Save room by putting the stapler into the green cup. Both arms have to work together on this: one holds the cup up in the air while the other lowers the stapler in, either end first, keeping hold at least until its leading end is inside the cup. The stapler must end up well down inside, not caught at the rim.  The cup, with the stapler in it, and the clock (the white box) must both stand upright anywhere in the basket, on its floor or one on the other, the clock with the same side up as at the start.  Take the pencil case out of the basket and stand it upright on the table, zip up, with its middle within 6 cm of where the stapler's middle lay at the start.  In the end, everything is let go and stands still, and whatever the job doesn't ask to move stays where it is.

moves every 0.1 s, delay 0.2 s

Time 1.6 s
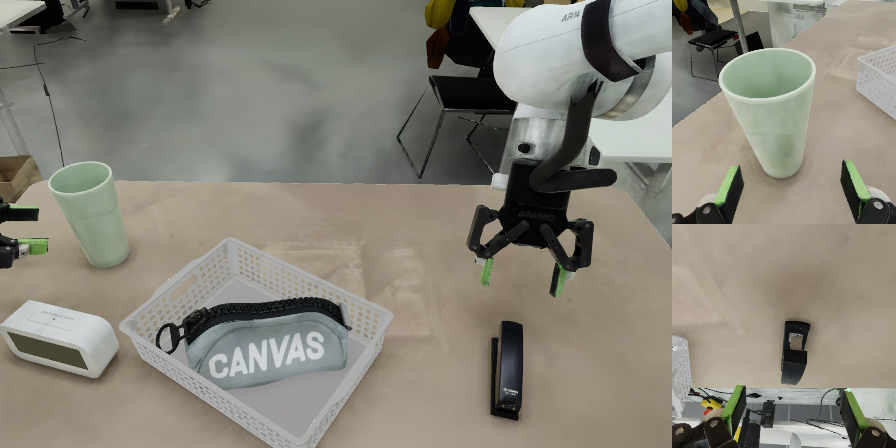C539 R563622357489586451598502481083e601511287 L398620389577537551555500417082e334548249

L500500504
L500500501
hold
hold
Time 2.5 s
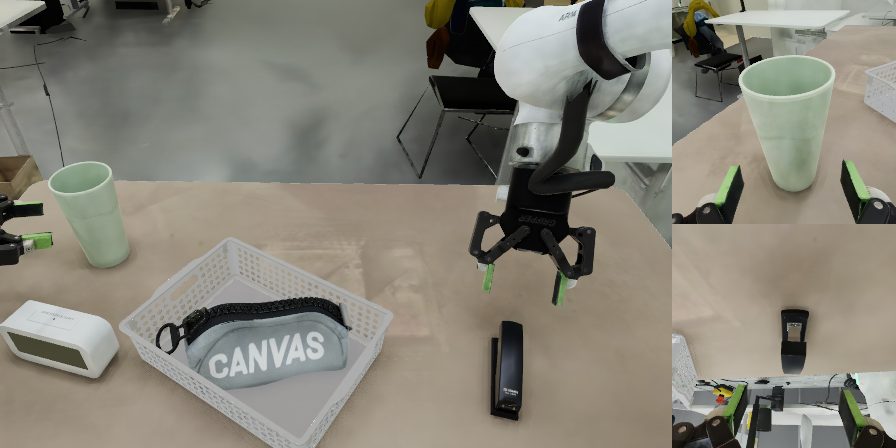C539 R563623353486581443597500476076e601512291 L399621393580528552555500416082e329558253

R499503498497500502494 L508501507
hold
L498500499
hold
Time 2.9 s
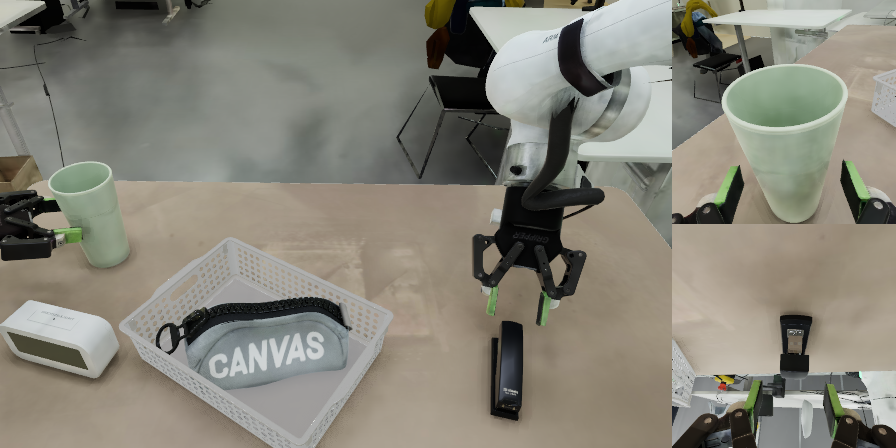C539 R562627352484575436597500476056e600514297 L405622398580528553555500416082e327560260

hold
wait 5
R500510497495500501500 L507502505
R499521495491500502500 L514505510
R498528496493501502500 L518507513
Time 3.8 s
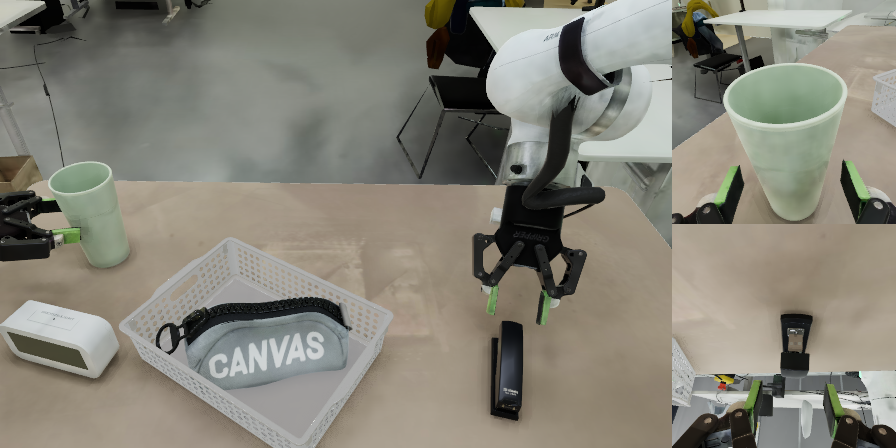C539 R562627351484575435597500476056e600515298 L405622397580528553555500416082e327561260

R499525499 L515506513
R499509498501500500460 L506502507500499500460
R498502499500500500460 L501501502500499500460
R499501501500500500460 L500500499500500500460
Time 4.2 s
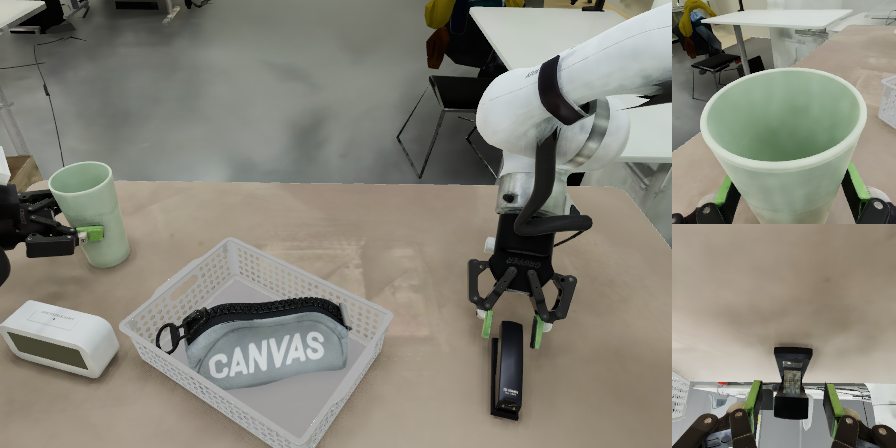C539 R562637349483570430597500476055e599518305 L412624402580528553555500416082e326563266

R500501501500500500460 L500500500500500500460
R500501501500500500464 L500500500500500500460
R500501501500500500474 L500500500500500500460
R500501501500500500474
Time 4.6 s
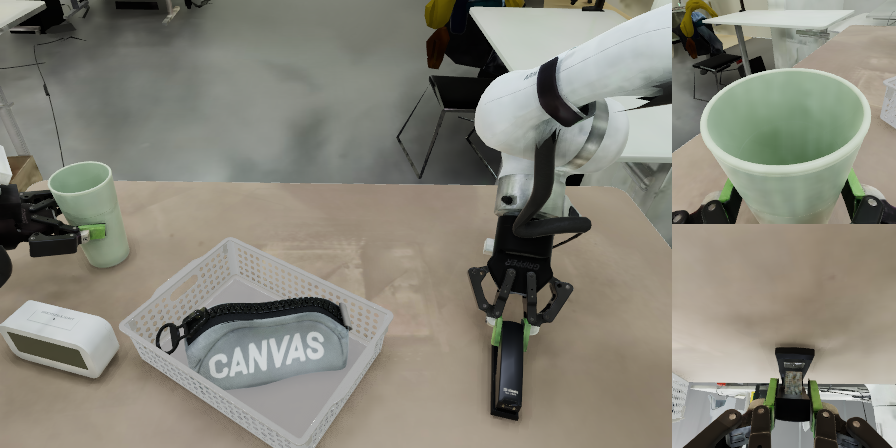C539 R562637349483570430597500476027e599518305 L412624402580528553555500417078e326564267

R498487502501499501474 L501494500
R497474502502498502490 L501488500
R488455504508493505490 L508480497500502500490
R480447506513488508490 L514478494499504500490
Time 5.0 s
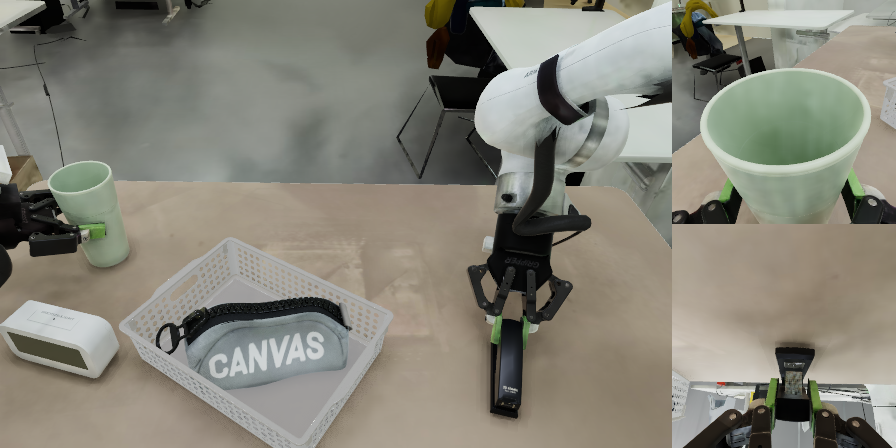C539 R561635350483570431597501477026e599517303 L412623402580527553555500417078e326563267

R471447508515486508490 L521476493499505500490
R470451509515486508490 L524474494500506501490
R470455513515486509490 L531476491500507500490
R468454513516486509490 L535479490499507500490
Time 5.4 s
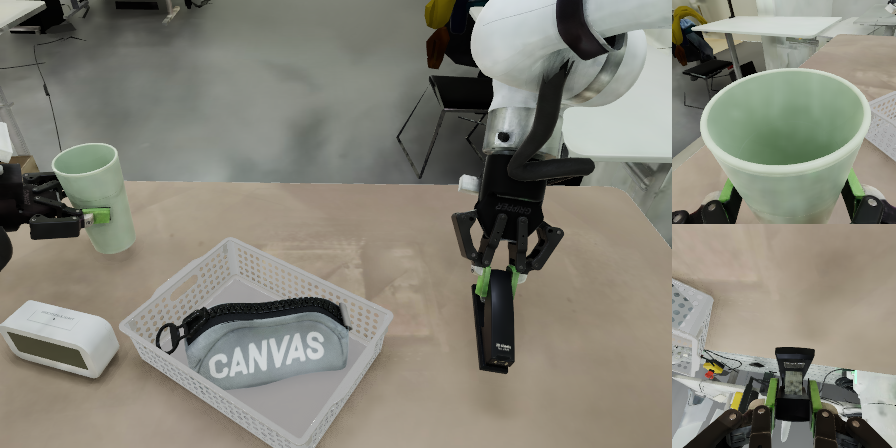C539 R551614353485581443599515496026e600512290 L418614400583527548550500413078e328559267

R466454512516486509490 L538484490499507500490
R466456512516486509490 L539486490499507501490
R468457513516486509490 L539488490500507501490
R468456514516486509490 L539488489500506500490
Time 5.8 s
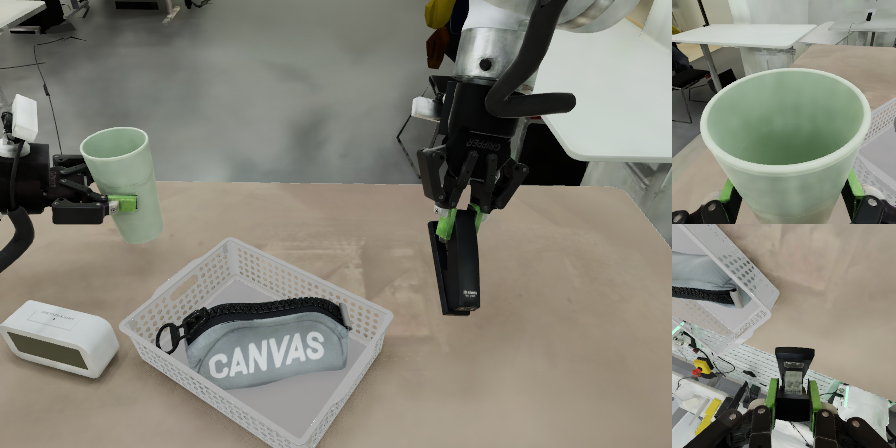C539 R537594359483590461594527523026e599509281 L434606396588527538540500408078e330555270

R467455513516486509490 L539490490500506500490
R466456512516486509490 L540490490500506500490
R467456513516486509490 L541490491499507500490
R467456513516486509490 L540490490499507500490
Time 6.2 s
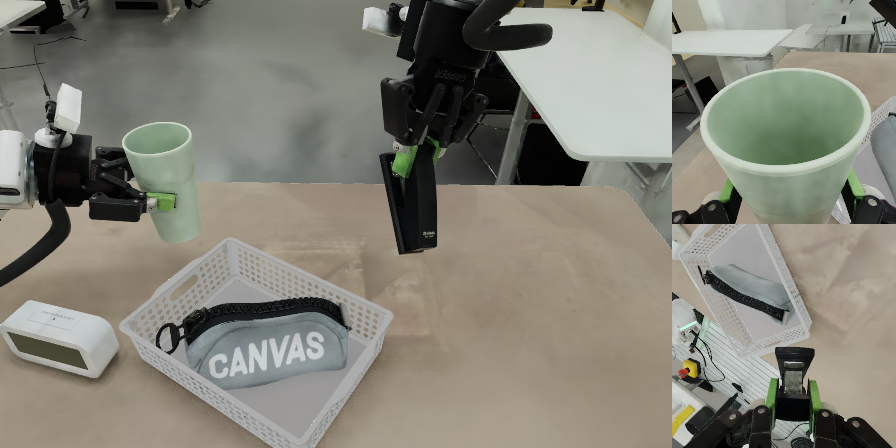C539 R522576365476595479581531549026e599509277 L451601391592527529530500405078e332553278

R465457514516486509490 L536491492500506501490
R463459514517485509490 L532492493500505501490
R460464516517485509490 L525494494500504500490
R458467517516486509490 L520495496500503500490
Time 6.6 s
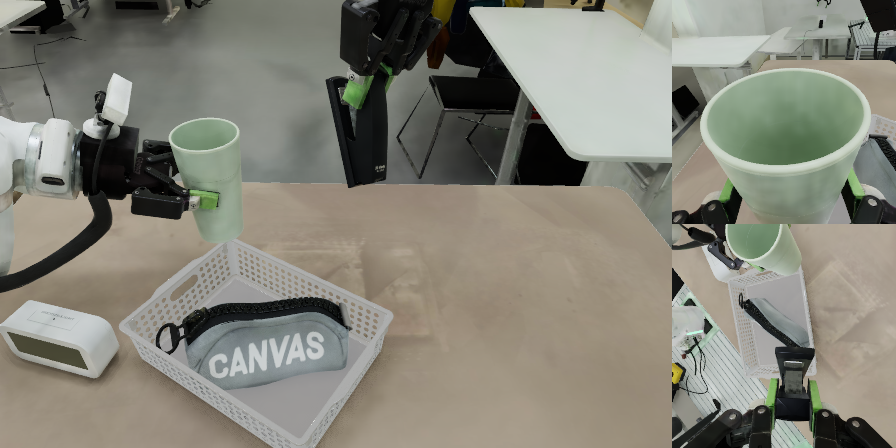C539 R507557370465594497564526573026e598509276 L467598386594528519520500402078e335552287

R453479519516486509490 L512496498
R450489520517485510490 L508497499
R453501519515487509490 L503498499
R457505516513489508490
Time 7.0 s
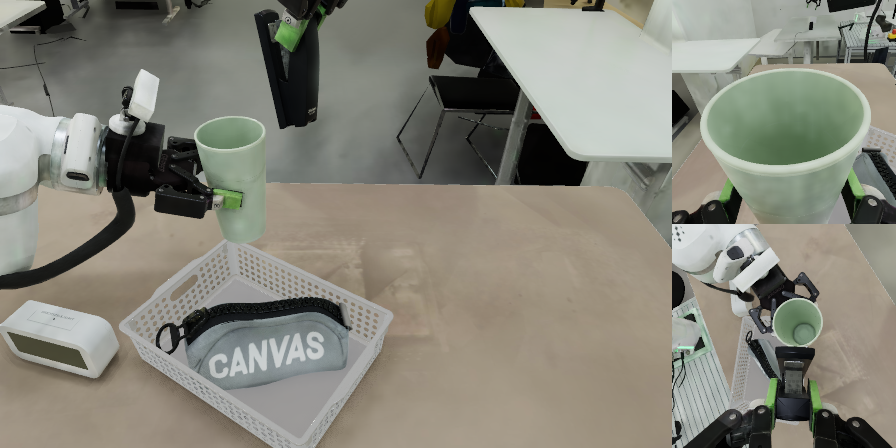C539 R488546377452587510542513590026e595510280 L474596385595527516516500401078e337552292

R470504511509492505490
R480501507505495504490
R493497503502498502490
R498496501
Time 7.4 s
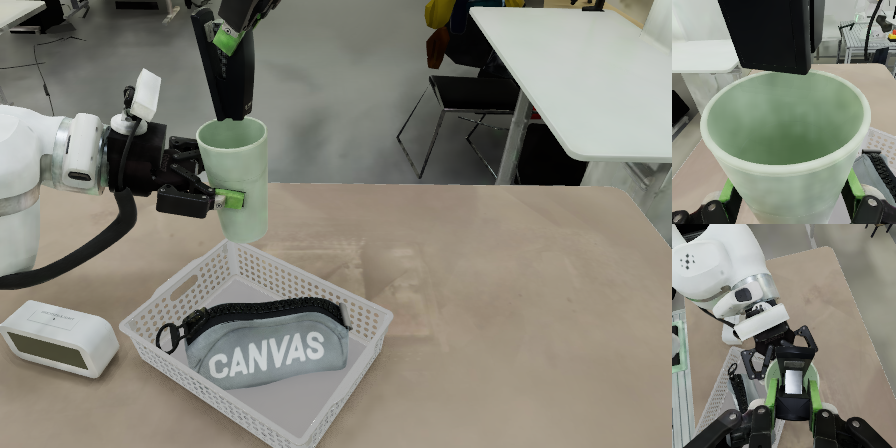C539 R472549383442580516528501596026e591512285 L475596384595527516516500401078e338552293

R499498499
R500498499
R500498499
R500498499
R500498499
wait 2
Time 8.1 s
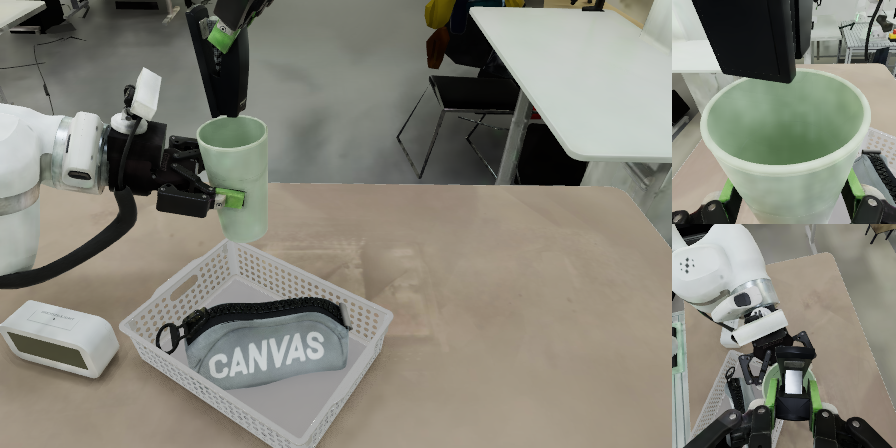C539 R471548384441579516527500596026e590512286 L475596384595528516516500401078e338551292

hold
R500511499
R501522499
R501534499
R501536499
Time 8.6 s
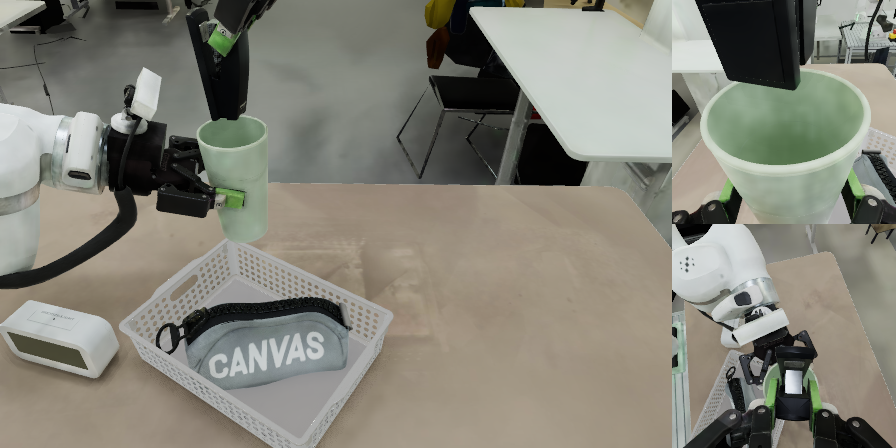C539 R471551383441579516527501596026e590512286 L475596384595528516516500401078e338551292

R500535499
R500534500
R500533500
R499534501
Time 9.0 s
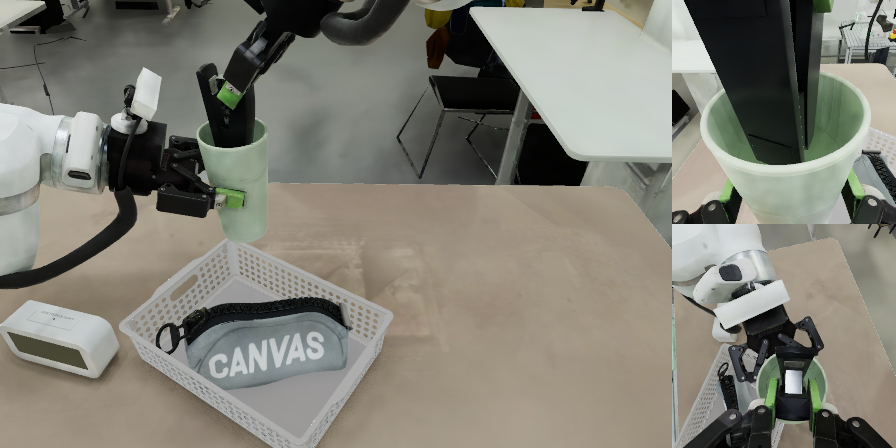C539 R472566383441579516527501596026e590512285 L475596384595528516516500401078e338551292

R498526501
R498518500
R499507500501499500514
R499502500501499500509
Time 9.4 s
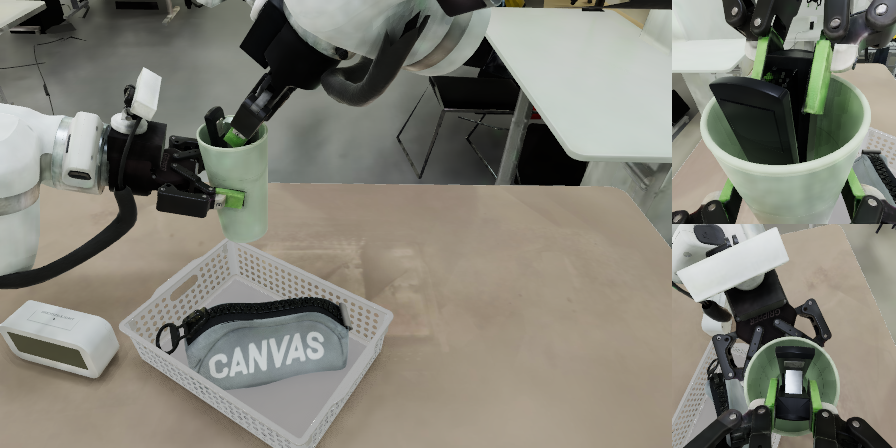C539 R472579383441579516527500596026e590512287 L475596384595528516516500401078e338551292

R499500500500500500509
hold
R500502499 L501498501
hold
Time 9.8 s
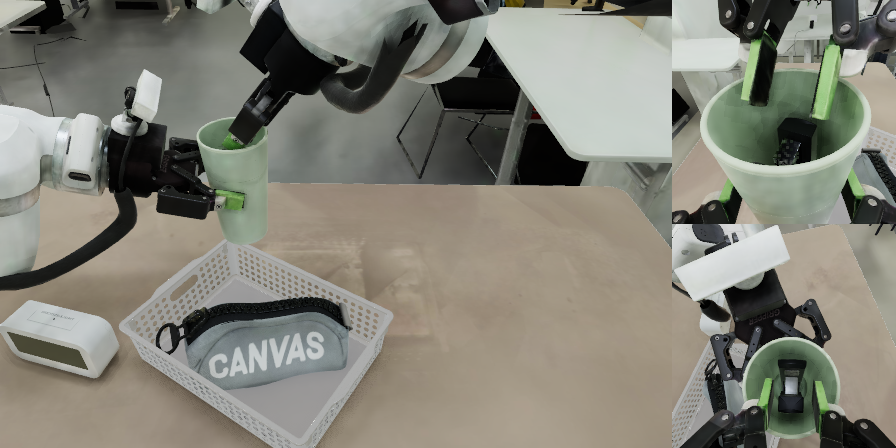C539 R471579383440579517527500596036e589513287 L475596384595528516516500401078e338551292

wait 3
R503487500
R507474499
R510469489500498498500
R511476481499497495500
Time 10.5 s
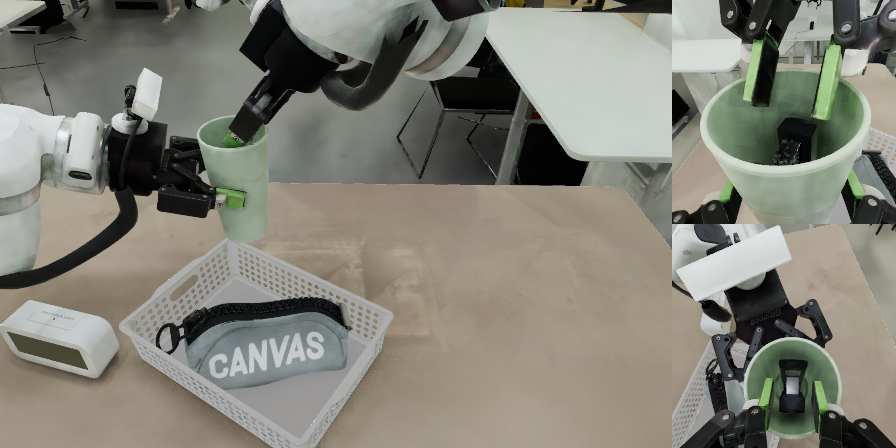C539 R472577383440579517527500596035e590512286 L475596384595528516516500401078e338551293

R509493470499494491500
R509503465500492489500
R508524463500490485540 L487500501500498500490
R509539466500488482540 L473500501500496500490
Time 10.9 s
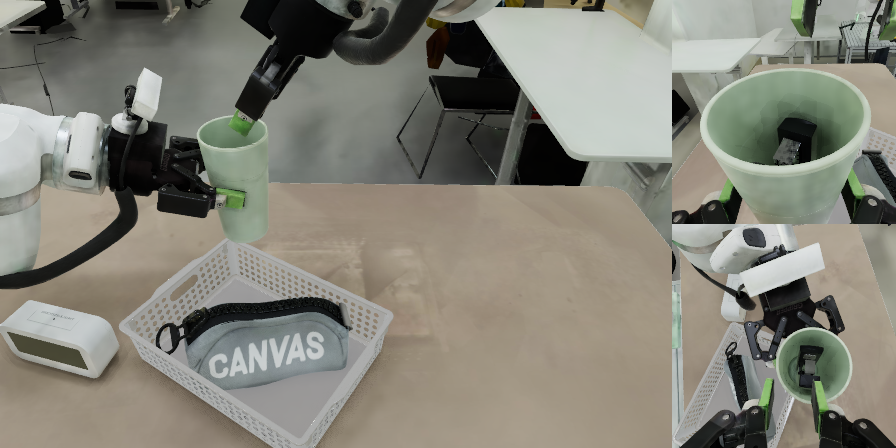C539 R476569374447584512519498598035e592510281 L475596385595528516516500401078e337551292

R506553474499487481540 L456499500500493500490
R504555480500487482536 L450499497500492500490
R505557483500488483528 L462499497500493500490
R504557483500488483520 L477499497500496500490
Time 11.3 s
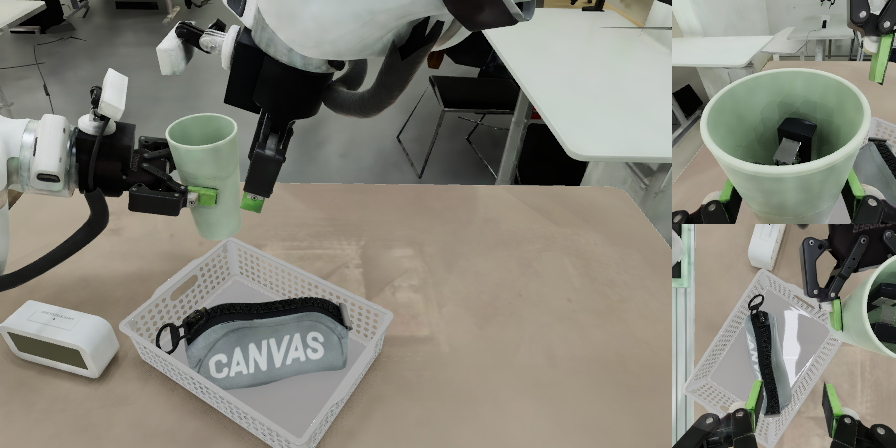C539 R480587360469595503499496600058e590511281 L462596386593528524525500403078e334552283

R504550486500489484511 L494499499
R502544488500491486500
R501527493500494491500
R501516495500496495500
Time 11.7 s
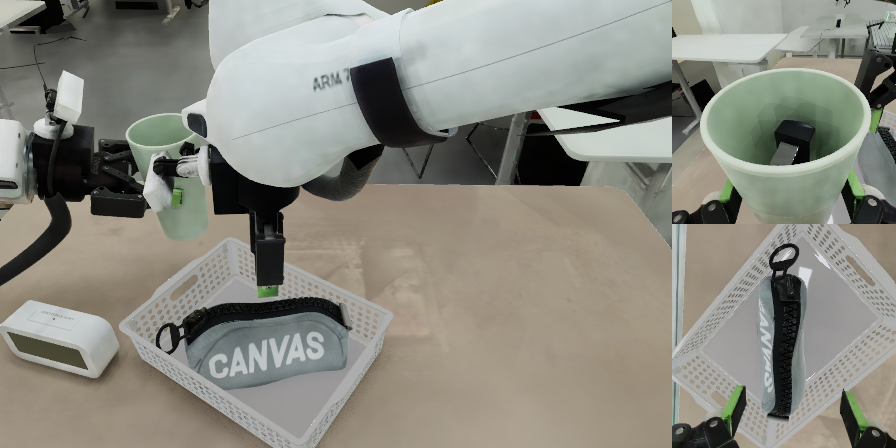C539 R482611353493600500480499598082e584515288 L453596385592527529530500405078e332552274

R501504499
hold
hold
hold
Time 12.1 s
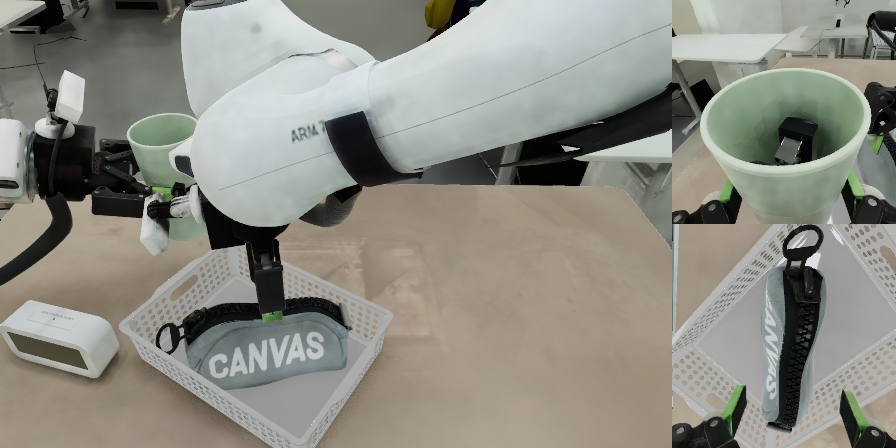C539 R482617351500600500475500597082e580517292 L454596385592527529530500405078e332552274

R498514497500502500500
R497528495
R497535496
R498529499501501500500
R500512501501501500460
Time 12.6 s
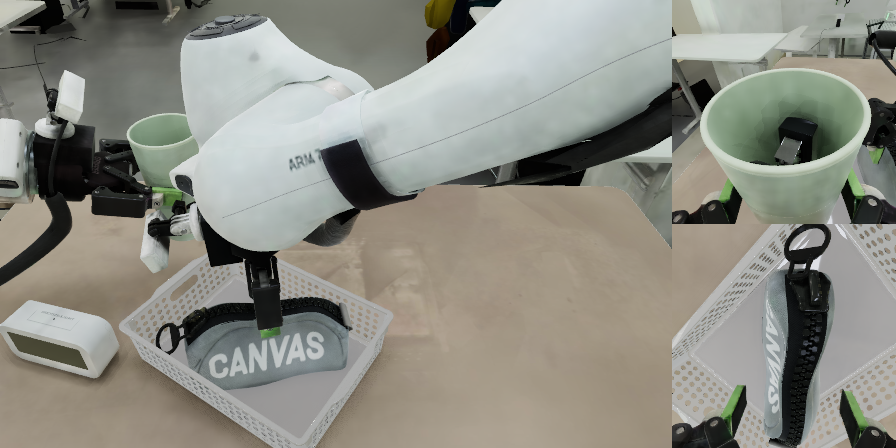C539 R482624349500600499477501597082e579518293 L454596385592528529530500405078e332552274

R499504500500501500460
R500499501500501500460
R500500501500500500460
R500500499500500500460
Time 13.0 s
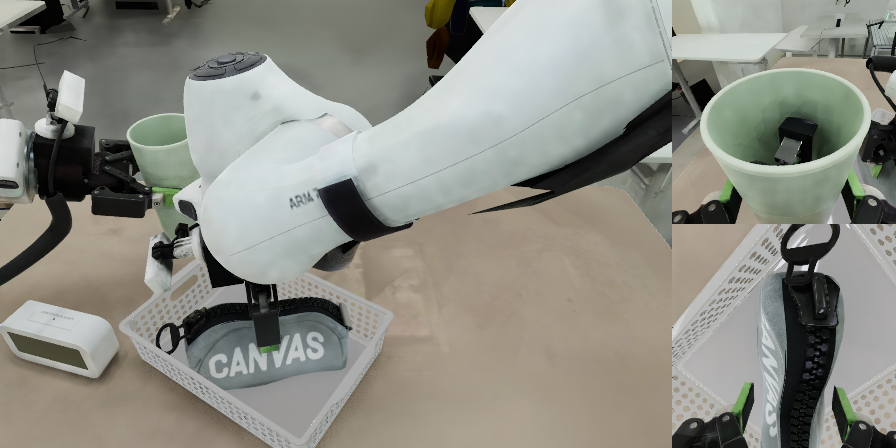C539 R481630350500600500478500598066e578519295 L454596385592528529530500405078e332552274

R501501499500500500460
R501501499500500500460
R501501499500500500460
R501488499500500500460
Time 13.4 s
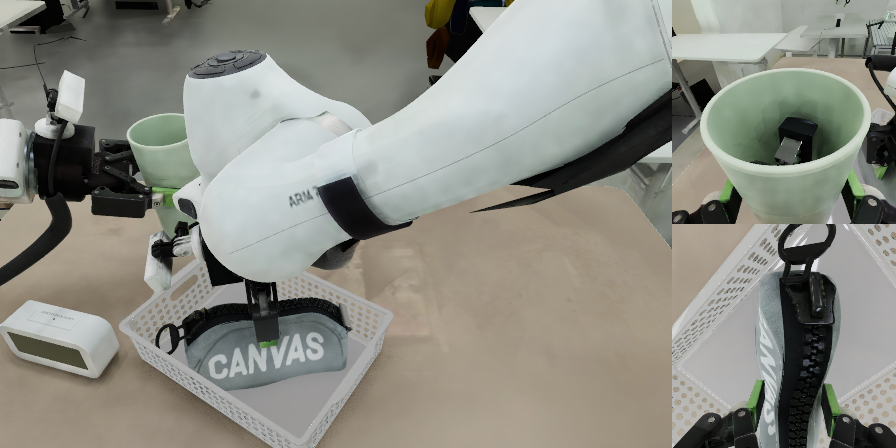C539 R481629350500600500478500598052e578519295 L454596385592528529530500405078e332552274

R501474500
R500451500
R500440499
R507448498
